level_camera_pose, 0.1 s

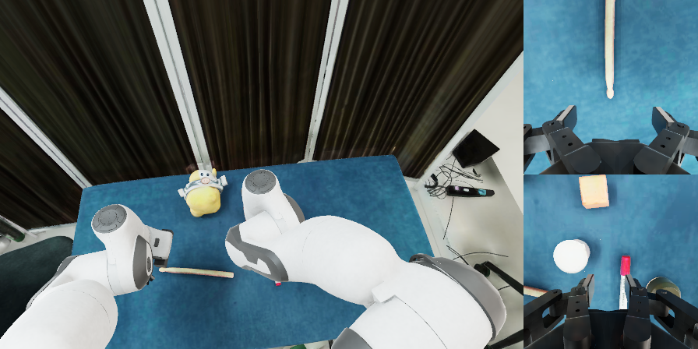R -4 988 345, 1 100 -2, 99 -1 16, 36. L -313 977 260, 0 100 0, -8 0 -100, 85. Camera 1110, -1 87 49, 100 1 0
R499747336501600498599499516036 L422744315500600500492500400085

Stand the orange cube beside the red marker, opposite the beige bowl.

R495750349504600498598497518036
